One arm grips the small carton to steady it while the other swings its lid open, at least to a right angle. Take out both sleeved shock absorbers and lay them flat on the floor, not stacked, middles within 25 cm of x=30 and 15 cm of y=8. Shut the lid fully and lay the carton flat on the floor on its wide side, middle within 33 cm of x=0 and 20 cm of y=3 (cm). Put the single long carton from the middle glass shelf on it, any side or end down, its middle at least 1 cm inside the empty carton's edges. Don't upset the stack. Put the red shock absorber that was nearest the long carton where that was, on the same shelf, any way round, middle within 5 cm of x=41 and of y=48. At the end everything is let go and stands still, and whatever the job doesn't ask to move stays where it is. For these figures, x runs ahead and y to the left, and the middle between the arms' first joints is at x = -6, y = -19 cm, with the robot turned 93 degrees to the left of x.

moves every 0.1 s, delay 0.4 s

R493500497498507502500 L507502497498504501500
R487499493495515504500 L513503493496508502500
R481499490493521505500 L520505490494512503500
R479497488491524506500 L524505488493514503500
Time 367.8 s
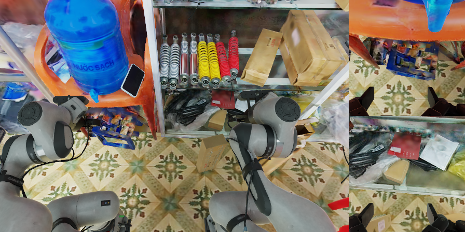C556 R572687369499587549600499503089e563639218 L399689366501589545600500500089e422638217

R480495488490526506500 L526503487493514503500
R481494488490527506500 L526502487493515503500
R480493489490527507500 L525500486493515503500
R480493489490527507500 L525500486493515504500
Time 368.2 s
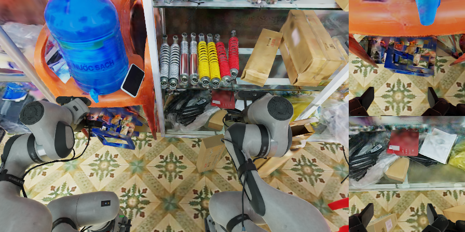C556 R567688367503589545599503488089e560639218 L403692364502591542600502491089e420638217

R479493489490526507500 L525499486493515504500
R479493489490526507500 L525500486493515504500
R478493489489527507500 L524500487493515504500
R477493489489527507500 L524500487492515504500
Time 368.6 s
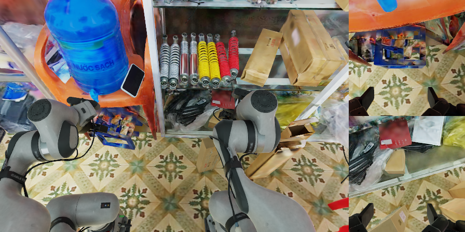C556 R561687364507593536592507462089e554637220 L409694360505593535597503477089e416638217

R477493490489527507500 L524500487492515504500
R477493490490527507500 L524500487492514504500
R476493490490527507500 L524501488492514504500
R476493489490526508500 L524501488491515504500
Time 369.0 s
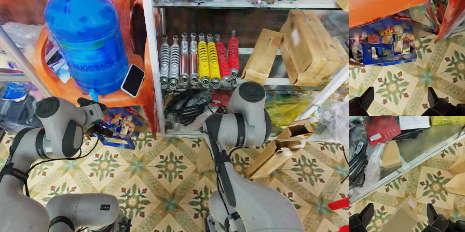C556 R554687360509596526579509439089e549634223 L416695357507595529593504464089e412638217

R477493490490525507500 L523501489492514504500
R479493491491522506500 L521500490492513503500
R481493492492519505500 L518499492493511503500
R486493494494513504500 L513498494494508502500
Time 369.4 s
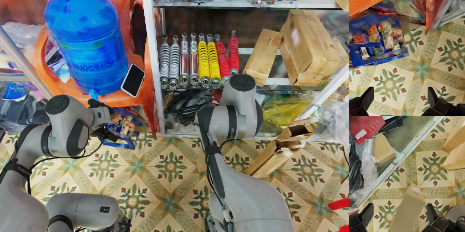C556 R548686357507599515560508420089e545632227 L422697353507597522587505451089e409637219

R488494495495511504500 L512497495495507501500
R489494495495511504500 L512497494495506501500
R488494494494512504500 L513497493495507501500
R487494494494512503500 L514497493495507501500
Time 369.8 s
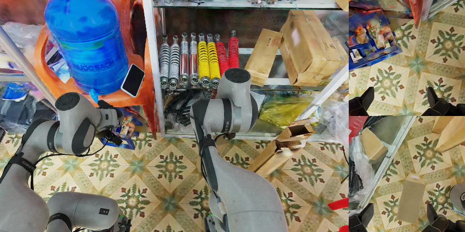C556 R543686355505600508544505410089e542630230 L427698351506598516581505442089e406635221

R486494494494512503500 L514497493495507501500
R489494496496509502500 L512497495496505501500
R492494497497506502500 L509496496497504500500
R494494497497504502500 L507496497497503500500
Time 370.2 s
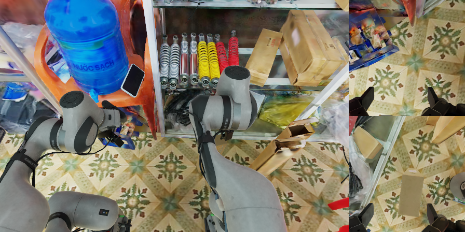C556 R541686354502600504534503406089e541629232 L429698350505599514578504438089e405633222

R495494497497503501500 L506496497497502500500
R495494498498502501500 L506495497498502500500
R495495498 L506495497
R496495498 L506495497
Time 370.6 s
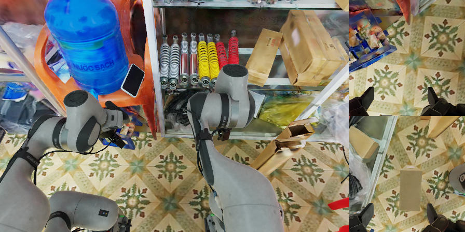C556 R539686353501600502529502404089e540629233 L430699350505599512576504435089e405633223

R496495498 L506495496
R496495498 L506495496
R496495498 L506496497
R496495498 L505497498
R496495498 L504497498
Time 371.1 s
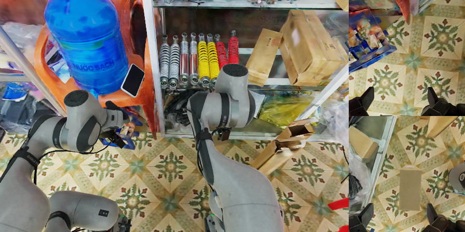C556 R539685353501600502529502404089e540628233 L431699349505599512576504435089e405632223

R497497499 L504497498
R498498500 L504497498
L504498498
L504498498
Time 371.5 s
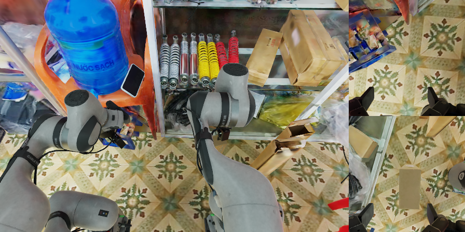C556 R539685353501600501528501404089e539628233 L431698349505599512576504435089e404632223

L504498498
L503498498
L503498498
L503498499
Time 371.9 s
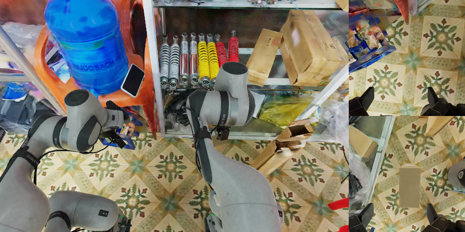C556 R538684353501600501528501404089e539628233 L431698349505599512576504435089e404632223

L503498499
L502499499
L502499499
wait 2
R503515497 L509503501501503496500
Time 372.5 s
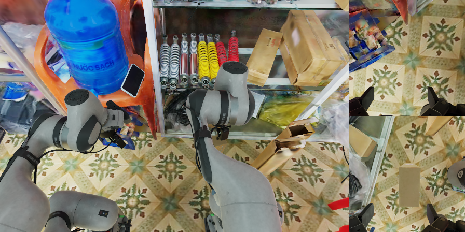C556 R538684353500600500527500404089e539628234 L432698349505599511575504434089e404632224

R506529494 L516507502502505492500
R507533493 L516508503503505492500
R510541494501501500500 L519513505505507490500
R511546495503501500500 L521516506507508488500
R509536497504500500500 L516514505506506490500
R507536498505499499500 L518514504507506489500
R505535499506498499500 L521514504509507487500
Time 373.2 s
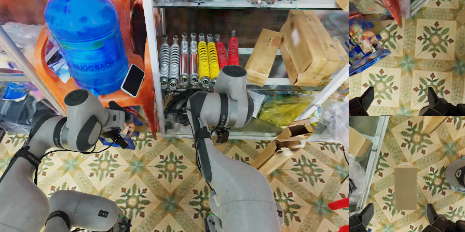C556 R539691351500600496526497403089e538628234 L436699349511599511572500431089e402632224

R504538500506497499500 L525515505510508485500
R503540500505497499500 L526517504510509484500
R503530500505497499500 L527517503510509484500
R502520500505496499500 L527517503510509484500
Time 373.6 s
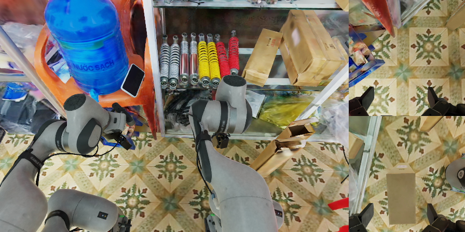C556 R541701350499600495523496403089e538629233 L442702351522597514566496425089e398633224

R502511501505496499460 L527516503510509484500
R501507502505496500460 L528516504509509484500
R501506502505496500460 L528516504509509484500
R501506502505496500460 L529516504509509484500
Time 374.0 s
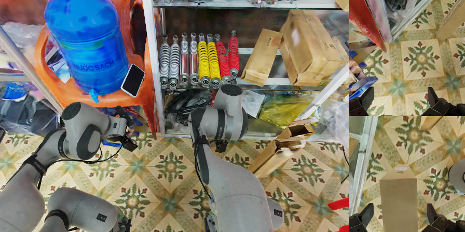C556 R541709349500600496523496403089e538629233 L450707352537591518558493419089e391634225

R502506502505496500460 L529518504509509485500
R502506502505496500460 L525522506509509486500e543473511
R502506500504497500460 L518527510509507489500
R502506501504497500460 L512530513509506491500
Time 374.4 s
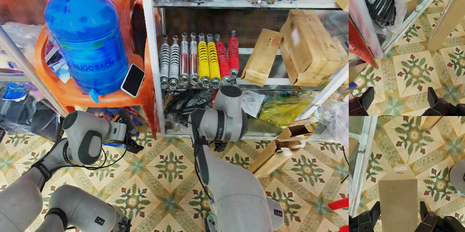C556 R541709350500600496523496403060e538629232 L459710353554582520547490413089e387634228

R502493501504497500460 L510531512509506491500e508470544
R502479501504497500490 L511531509508507491500
R498467502504497500490 L511532507507507491500
R494454503504497500490 L510533506506506493500
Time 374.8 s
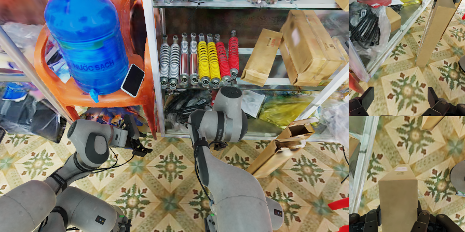C556 R541709350500600497524497403053e538630232 L469714353570569519535490407089e391628234

R480452507504498500490 L508533507505504494500
R467453511504500500490 L506533507504503496500
R469459512505501499490 L501527507503502498500
R461467513504502500490 L500526506502502499500
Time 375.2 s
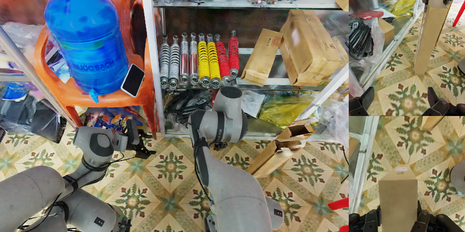C556 R541709349500600496524496403053e538630232 L474721353580558518526494404089e392621246

R456472514503503500490 L500524504502502498500
R451475516502504500490 L501525503502502497500
R461475515502503500490 L500521502
R460475517503503501490 L500523501501502498500
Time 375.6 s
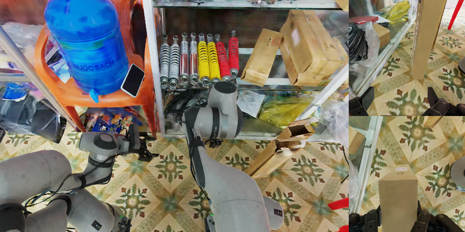C556 R533703351501600498524498403053e537630232 L477728354583553517522496402089e393616259

R458474519504503501490 L501524501501502497500
R452474521504504501490 L501527500501502497500
R461474520505503501490 L499524501
R459474522505503501490 L499525501501502499500
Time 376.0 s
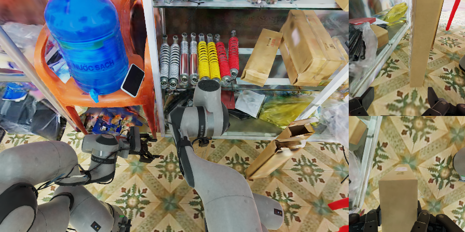C556 R522703352502600497522496402053e536628235 L478732354586549515519498402089e397613268

R458474524505504502490 L501525500501502498500
R452474526505504502490 L501528499502503497500
R462475524505504502490 L499525499
R460477525505504502490 L497520500
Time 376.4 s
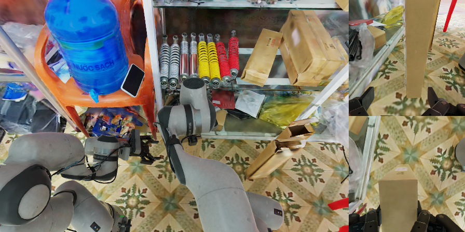C556 R511703353502600496519495402053e536626239 L480737354588545514516499401089e403612277

R458479525505504502490 L496514501
R465479524505504502490 L497508500
R474485522505503502490 L496505499
R483491519505502502490 L496504498
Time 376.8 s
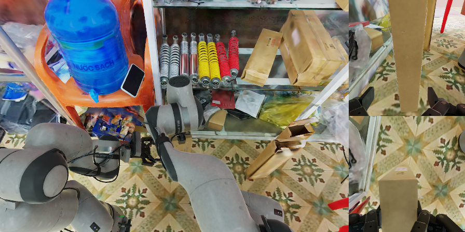C556 R500703355502600496517496402053e535623244 L481742354590542512513501401089e408612286

R490494517505502502490 L496504497
R493495516505502501490 L496504497
R496495513505502501490 L496504497
R499494511506502501490 L496504496
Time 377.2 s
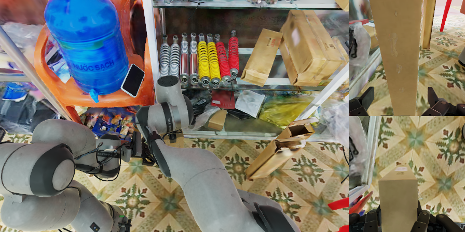C556 R492706357502600496515495401053e534621248 L481743355590542512512501401089e410612288

R501493507506501502490 L497504496
R503495504506501502490 L498503496
R504496502506501502490 L499503497
R503496502506501501490 L499502498
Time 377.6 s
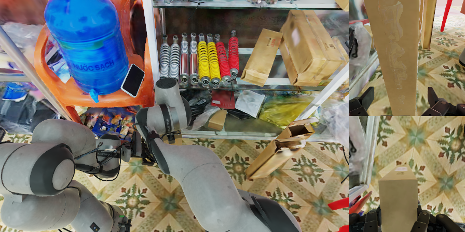C556 R491709358502600495515495401053e534621250 L481743355590542512513501401089e410612288

R504498501506500501490 L498502498
R505499499506500501490 L498502498
R506501498505500501490 L498502498
R507502497505500501490 L498502498
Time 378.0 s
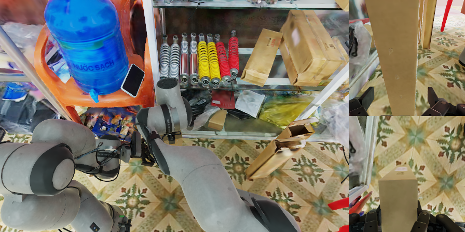C556 R492709357501600495513495401053e534621249 L481743355590542512513501401089e410612288

R507501499504499500490 L498502498
R506501500504499500490 L498502497
R505501501504499500490e499506488 L499502497
R505501501504499500490 L499502498
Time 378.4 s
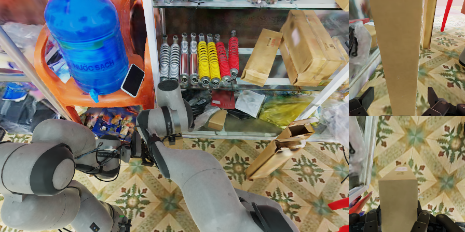C556 R492709356501600496513496401053e534622247 L480743355590542512513501401089e410612288

R505501501504499500490
R505501501503499500490
R505501502503499500490
R505501502503499500490
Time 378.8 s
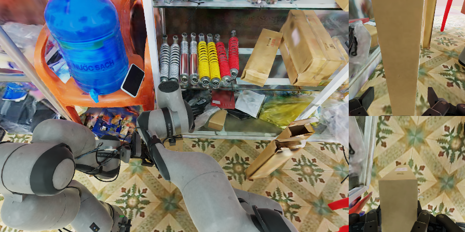C556 R492709356501600497513497401053e534623246 L480744354590542512513501401089e410612289

R505501502503499500490
R505501502503499500490
R505501502503499500490
R505501502503499500490
R504501502503499500490
R504501503503499500490
R504501503
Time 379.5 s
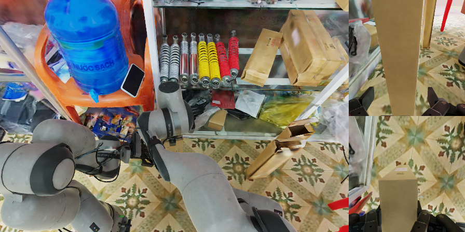C556 R492709356500600497513497401053e534623245 L480744354590542512513501401089e410612289

R504501503
R503501503
R503501503
R503501503
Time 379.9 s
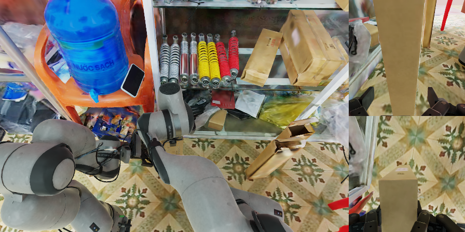C556 R493709356500600499513499401053e533624244 L480744354590543512513501401089e410612289

R503501503
R502501502 L509499501
R501501502 L518499502
L526499503
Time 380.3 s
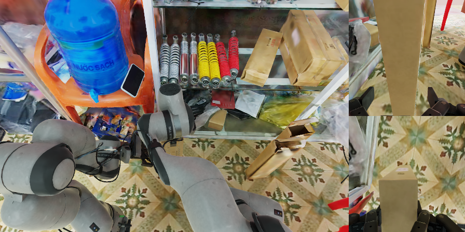C556 R493709356500600500513500401053e533624243 L480744354590543512513501401089e410612289

R500501501 L530500504500502500500
R499501501 L522502505
R498501501500501499490 L513504505
R498501501 L505505505499501501460
R498501501 L503505504499501501460
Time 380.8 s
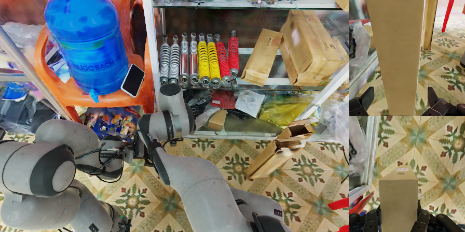C556 R493709356500600500513500401053e534624243 L486743354590541513514501401089e411612289

R498501501 L503503503499500501460
R498501501 L503502503499500501460
R498501501 L503502503499501501460
R498501501 L503502503499501501460
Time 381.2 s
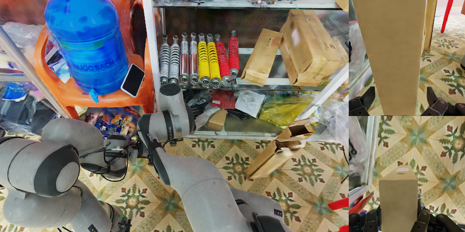C556 R493710356500600500513500401053e534624243 L488743355590542512513501401076e413612290

R498500501500501499536 L503504501499501500460
R498500501500501499536 L503505501499501500460
R498500501500501499536 L503506501499501500460
R499499499499501499529 L503508501
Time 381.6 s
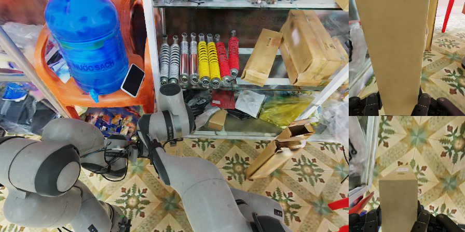C556 R493710356500600500513500401053e534624243 L488744355590542513513501401053e414612290

R500501496505501500521 L503508501
R501504494512501501512 L503508501
R501505489514501502500 L503508501
R501505483514501502500 L503508501
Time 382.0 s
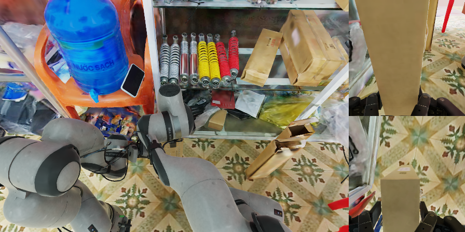C556 R492710356500600501513501401077e534625242 L488744355590542513514501401053e414612290

R502501480510501502500 L503508501
R503498480506502502500 L503508501
R502497485503502502500 L503508501
R500496490 L503508501
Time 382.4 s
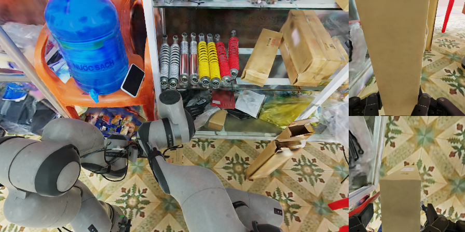C556 R492712356499599512514512402090e535628237 L488744355590542513514501401053e414612290

R499494491 L502508501
R498493491498501502500 L502508501
R498490490498501503500 L502508501
R497487489498501503500 L502508501
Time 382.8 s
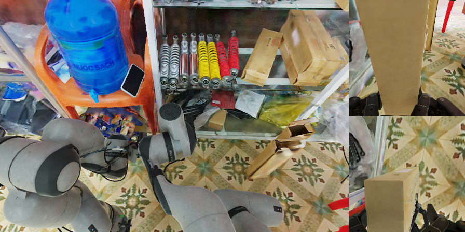C556 R493712353500598519513519403090e536633229 L488744355590542513513501401053e414612290

R497484486497500502500 L502508501
R497482484497500502500 L502508501
R498480480496500501500 L502508501
R498477477496500501500 L502508501
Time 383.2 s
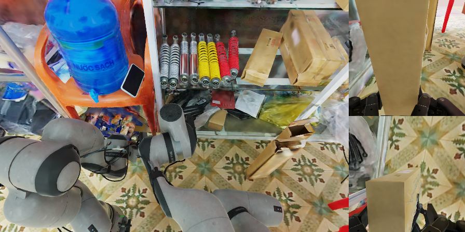C556 R494711354500598520513520403090e536634227 L488744355590542513513501401053e414612290

R499477472496500501500 L502508501
R500478467496500500500 L502508501
R501483460495500500500 L502508501
R502488454495500499500 L502508502
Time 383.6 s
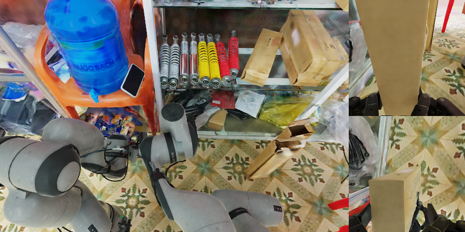C556 R494707353498598521512521403090e538636225 L488744355590542513513501401053e414612290

R502495448494500499500 L502508502
R503502445493500499500 L502508503
R505507449493500499500 L502508503
R506505459495500500500 L502508503
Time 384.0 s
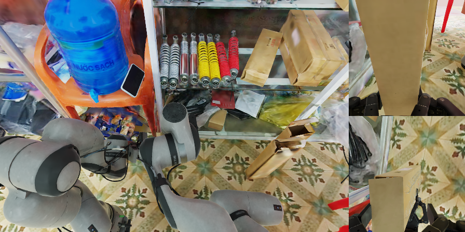C556 R494701349497597523512523404090e541639221 L489743355590542512513502401053e414612290

R504491475496492500500 L502508503
R501479486495484499500 L502508503
R499471493494477498500 L502508503
R498468496493474498500 L502508502
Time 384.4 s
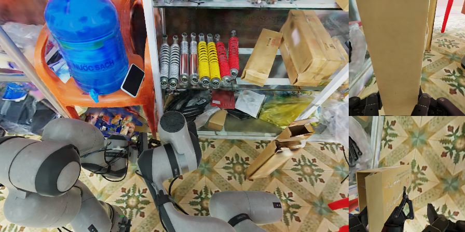C556 R494702338499598521513520403090e545644215 L489744355590542513513502401053e414612290

R495471498491472497500 L502508502
R493475498490470497500 L502508502
R492481500490470496460 L502508502
R492485502490469496460 L502508502
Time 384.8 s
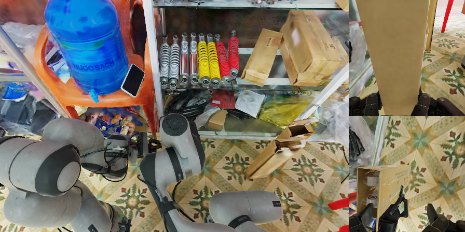C556 R495697337498598522529522407090e549644215 L489744355590542513513502401053e414612290

R492488505490469496460 L502508502
R492491507491469496460 L502508502
R491493510491470496461 L502508502
R491495511492470497470 L502508502
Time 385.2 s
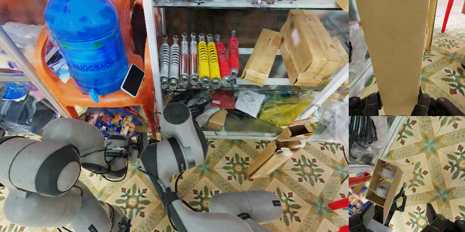C556 R493691340496598519554518418078e551637220 L489744355590542513513502401053e414612290

R491496513492470497479 L502508502
R491497514493469497488 L502508502
R491498515493469497500 L502508502
R490500515493469497500 L502507501
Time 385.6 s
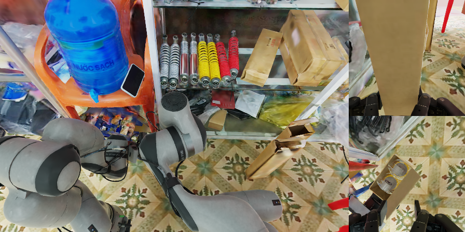C556 R492690343496599513575512435041e552630228 L489744355590542513513502401053e414612290

R490501515493469497500 L502507501
R490504515493468497500 L502507500
R492505510493477497500 L502507500
R493506508493479497500 L502507500
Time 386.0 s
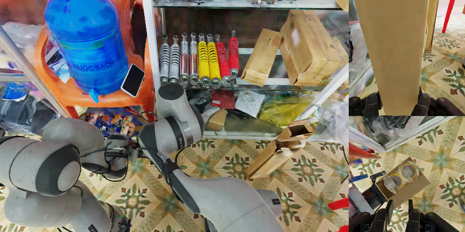C556 R491689347496599510590507458030e553624236 L488744355590542513514501401053e414612290

R494505507494480497500 L502507500
R495505506494480497500 L502507500
R496503507495481498500 L502507500
R497500509495482498500 L502507500
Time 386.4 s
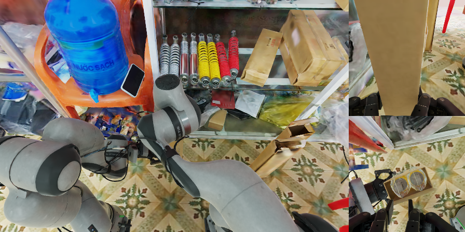C556 R489689351497600507598504481029e554619244 L488744355590542513514501401053e414612291

R497498509496484499500 L502507500
R498497508496486499500 L502507500
R498497507496489499500 L502507500
R499496505497491499500 L502507500
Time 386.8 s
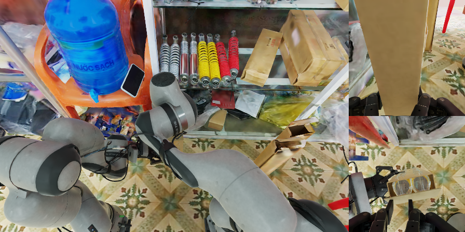C556 R487691353499600504600501498029e554617249 L488744355590542513514501401053e414612291

R500496504497493499500 L502507500
R500496503497495499500 L502507500
R501496502497496499500 L502507500
R501496501497497499500 L502507500
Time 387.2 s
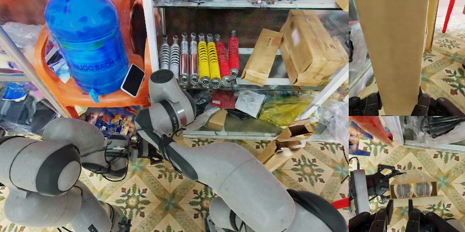C556 R486692354499600503600501508029e554616252 L488744355590541513514501401053e414612291

R502497501497497499500 L502507500
R502497501497497499500 L502507500
R502497501497498499500 L502507500
R502497501497498499500 L502507500
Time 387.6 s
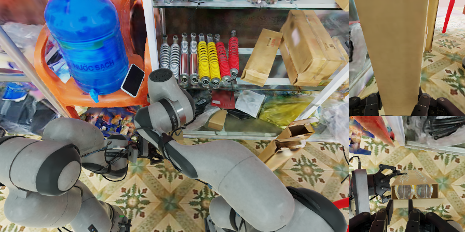C556 R486691355499600503599501510029e554615254 L488744355590541513514501401053e414612291

R502496501497498499500 L502507500
R502496501497498499500 L502507500
R502496501498498499500 L502507500
R502496501497498499500 L502507500
R502497501497498499500 L502507500
R502497501497498499500 L502507500
R502497501497498499500 L502507500
R502496501497498499500 L502507500
R502496501498498499500 L502507500
R502497500497498499500 L502507500
R502497499497498499500 L502507500
R502497499497498499500 L502507500
R503497499498498499500 L502507500
R503497498498498499500 L502507500
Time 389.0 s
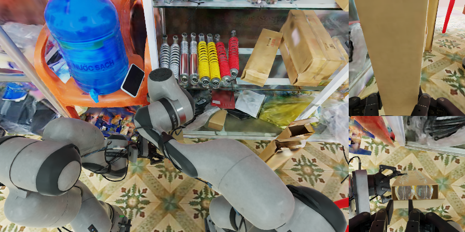C556 R486691355499600502599501511029e554615254 L488744355590541513514501401053e414612291

R503497498498498499500 L502507500
R503497498498498499500 L502507500
R503497499498498499500 L502507500
R503497508498497499500 L502507500
R501497518497497499500 L502507500
R500499523497497499500 L502507500
R499502527497496500500 L502507500
R499510521497497500500 L502507500
